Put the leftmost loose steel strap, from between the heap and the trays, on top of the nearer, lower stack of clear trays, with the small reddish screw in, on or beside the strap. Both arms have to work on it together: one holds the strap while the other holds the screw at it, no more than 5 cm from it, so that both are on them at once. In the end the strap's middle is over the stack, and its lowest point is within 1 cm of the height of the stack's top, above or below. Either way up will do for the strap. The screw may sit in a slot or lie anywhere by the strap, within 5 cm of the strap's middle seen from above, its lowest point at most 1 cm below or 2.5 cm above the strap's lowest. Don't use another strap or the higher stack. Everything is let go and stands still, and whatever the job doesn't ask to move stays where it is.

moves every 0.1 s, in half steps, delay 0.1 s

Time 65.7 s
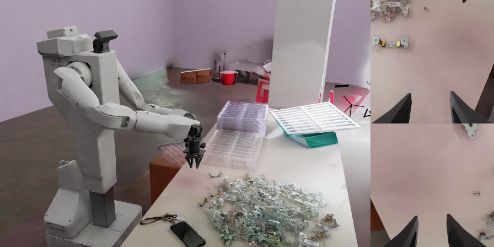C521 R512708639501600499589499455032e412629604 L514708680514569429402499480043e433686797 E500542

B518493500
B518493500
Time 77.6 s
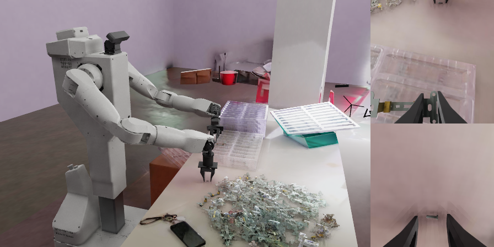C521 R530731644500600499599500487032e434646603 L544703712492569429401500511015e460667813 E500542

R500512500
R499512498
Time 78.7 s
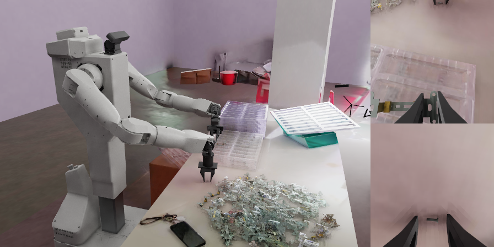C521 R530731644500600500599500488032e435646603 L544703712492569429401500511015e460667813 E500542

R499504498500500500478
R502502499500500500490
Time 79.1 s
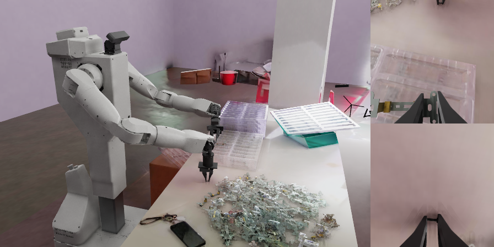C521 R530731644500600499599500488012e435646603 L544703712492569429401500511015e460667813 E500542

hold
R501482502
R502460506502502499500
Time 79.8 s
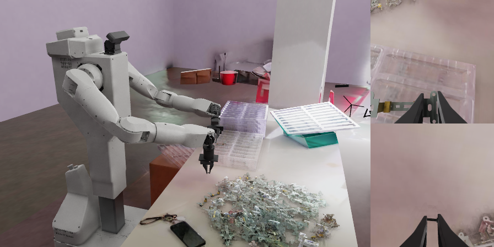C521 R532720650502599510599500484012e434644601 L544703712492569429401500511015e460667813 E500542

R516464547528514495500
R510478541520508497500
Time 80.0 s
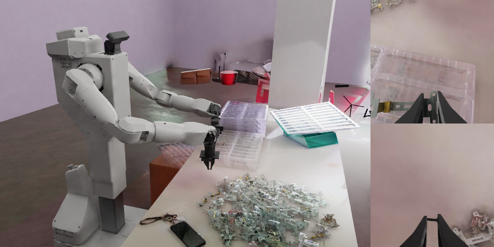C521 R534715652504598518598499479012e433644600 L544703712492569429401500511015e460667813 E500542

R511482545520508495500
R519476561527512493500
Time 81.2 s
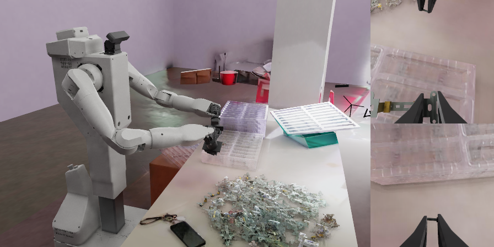C521 R544706679527579556591499458012e428661611 L544703712492569429401500511015e460667813 E500542

R510508560517506494500 L500508500
R520508565520508491500 L500516500
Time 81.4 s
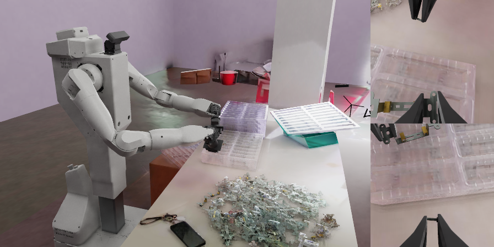C521 R546705685531574560589499455012e428665615 L544703712492569428401500511015e460667813 E500542

R521506561520508491500 L500520500
R514516565509502497500 L500520500
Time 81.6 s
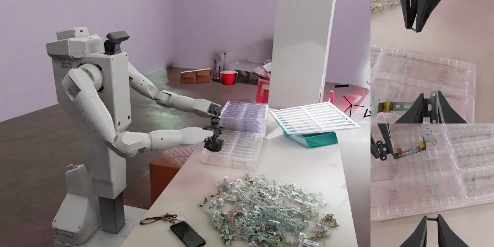C521 R549706690536568564588499452012e427668619 L545704713492569428401500511015e460667813 E500542

R516518558 L499516498
R519512550 L497516497
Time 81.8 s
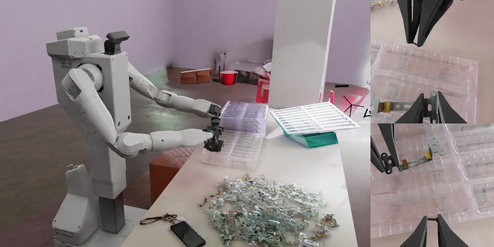C521 R549709696536567565587500452012e428670623 L545705713492569428401500511015e459667813 E500542

R519502542 L497514497
R515502531 L499514496
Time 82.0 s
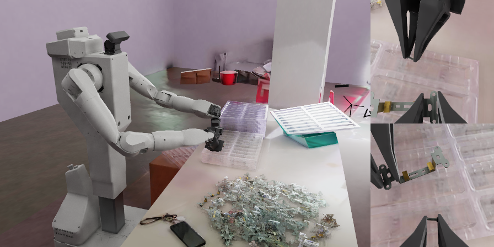C521 R551710701536566566588500452012e430670627 L545706713492569428401500511015e459668813 E500542

R510502516 L499510496
R506508511 L499512496
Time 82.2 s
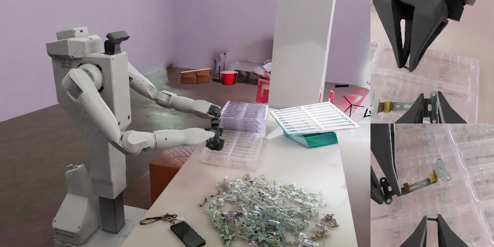C521 R552710704536566566588500452012e431670629 L545706713492569428401500511015e459668813 E500542

R506512506 L499512496
R506514506 L499514496
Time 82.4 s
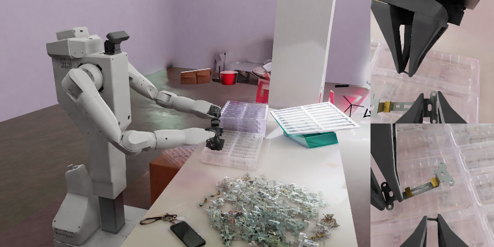C521 R552711705536566566588500452012e432670630 L545707713492569428401500511015e459668813 E500542

R506514506 L497514497
R505512513 L497514497
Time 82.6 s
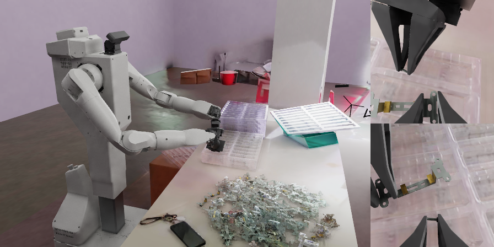C521 R553712704536566565587500451012e432670631 L545708713492569428401500511015e459668813 E500542

R504512511 L499514496
R504510507 L499512496
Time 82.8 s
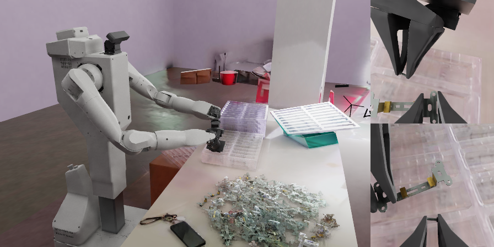C521 R553713706536566565588500452012e432670632 L545708713492569428401500511015e459668813 E500542

R504506505 L499508496
R503504501 L499506496
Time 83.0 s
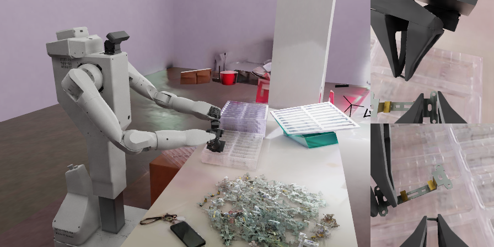C521 R554713706536566566588500452012e432670632 L545709713492569428401500511015e459669812 E500542

L499506496
L499506496
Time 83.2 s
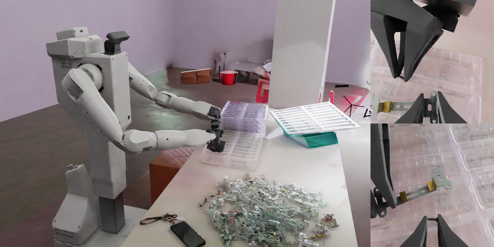C521 R554713706536566566588500452012e433670633 L545709713492569428401500511015e459669812 E500542

L499506498
hold
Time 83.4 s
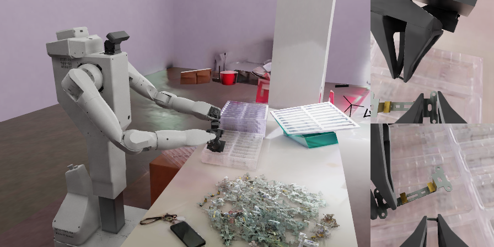C521 R554713706536566566588500452012e433670633 L545709713492569428401500511015e459669812 E500542

hold
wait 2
R500504500500500500513 L500502500497500499523
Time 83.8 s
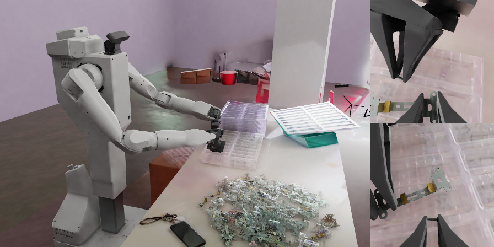C521 R554713706536566566588499452012e433670633 L545709713492569428401500511015e459669812 E500542

R500502500500500500513 L500502500497500499523
R498502501501500502508 L497504499500500500518
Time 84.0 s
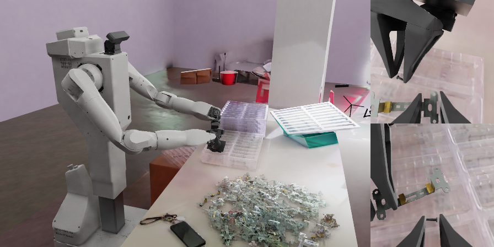C521 R555713706537566565587498451019e433670633 L545710713492569428401501511027e459669812 E500542

R497502503
R497502503
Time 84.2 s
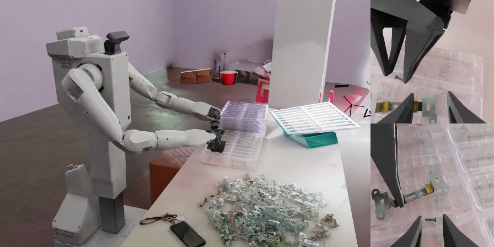C521 R555713706538566565587498451023e433670633 L544710713492569428401500511037e458669812 E500542

R497502503
hold
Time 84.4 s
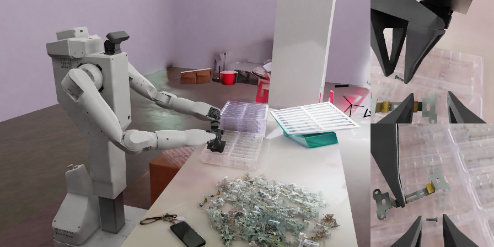C521 R554713706537566565587499452023e433670633 L544710713492569428401500511037e458669812 E500542

R496494495 L500490506
R492482488 L503482514
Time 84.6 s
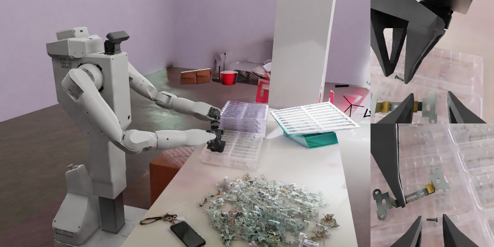C521 R554713706537566565587499452023e433670633 L544710713492569428401500511037e458669812 E500542

R487460475 L505460526
R488444458 L506444542
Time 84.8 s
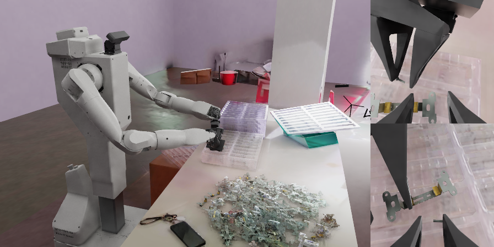C521 R552711707535566566588500453023e432670631 L544707714492569428401501512037e458668813 E500542

R488436447 L508434548
R488436447 L509438550
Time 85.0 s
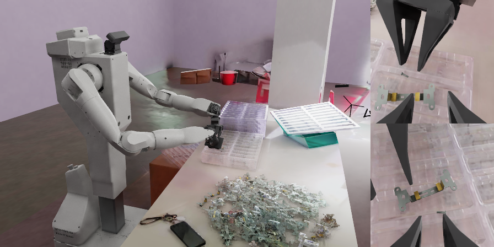C521 R549705703535566566588501452023e430670626 L545699719492569428401500511037e459665817 E500542

R491448461 L504456537
R497462472 L502470525
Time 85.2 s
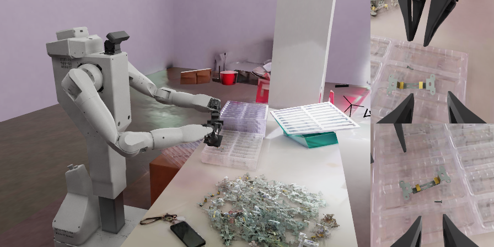C521 R548701700535567566588500452023e429669623 L545696722492569428401501511037e459663820 E500542

R501480483 L502486512
R502490493 L501494502
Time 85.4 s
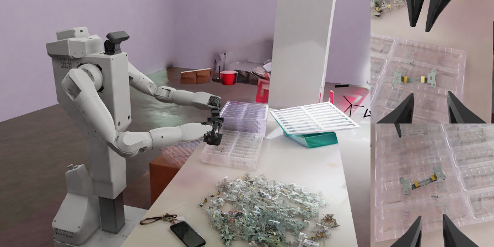C521 R548698697536567565588500452023e428668620 L546693724493569428401501511037e459662822 E500542

R503494497
R503494497
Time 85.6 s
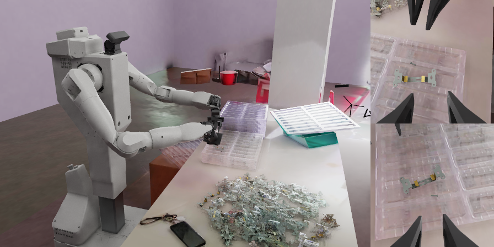C521 R548698697536567565588500452023e428668620 L546692724493569428401501511037e459661822 E500542

R503494497
R503494497
R504496499
R504498499
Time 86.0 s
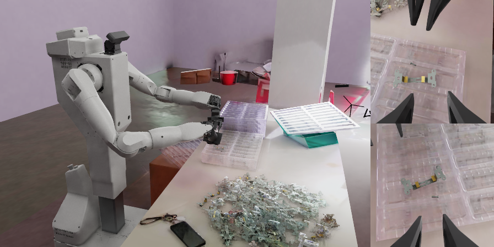C521 R548697697536566566588500452023e428668620 L546692724493569428401501511037e459661822 E500542

hold
hold
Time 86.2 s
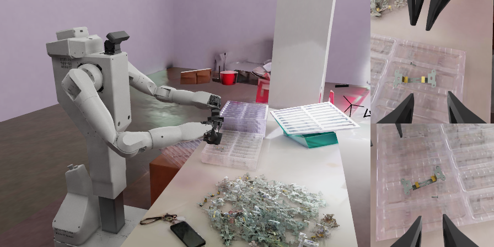C521 R548697697536566566588500452023e428668620 L546692724493569428401501511037e459661822 E500542

hold
hold
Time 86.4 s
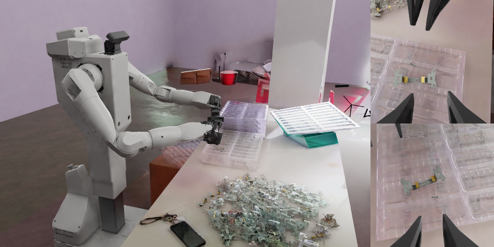C521 R548697697536566566588500452023e428668620 L546692724493569428401501511037e459661822 E500542

hold
hold
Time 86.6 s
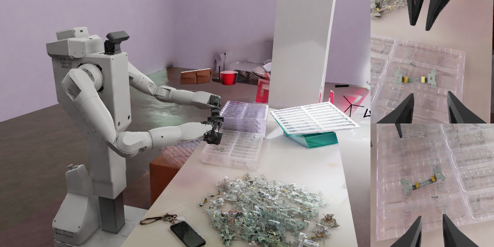C521 R548697697536566566588500452023e428668620 L546692724492569428401501511037e459661822 E500542

hold
hold
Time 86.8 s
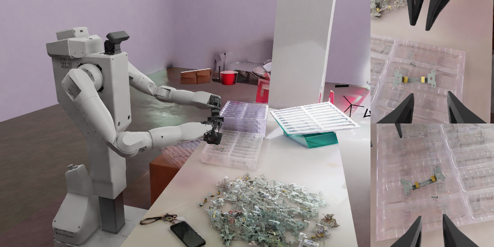C521 R548697697536566566588500452023e428668620 L546692724492569428401501511037e459661822 E500542

hold
hold
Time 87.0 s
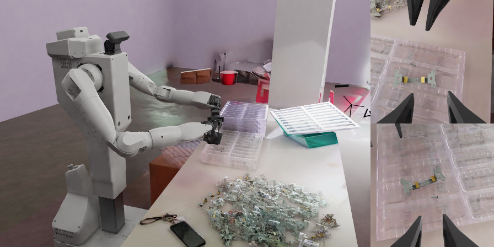C521 R548697697536566566588500452023e428668620 L546692724492569428401501511037e459661822 E500542

hold
hold
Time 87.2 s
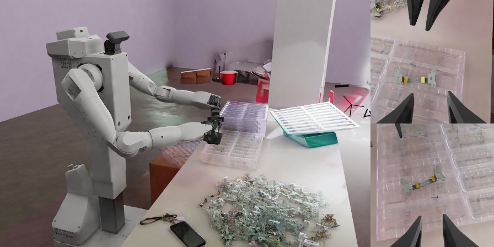C521 R548697697536566566588500452023e428668620 L546692724492569428401501511037e459661822 E500542

done
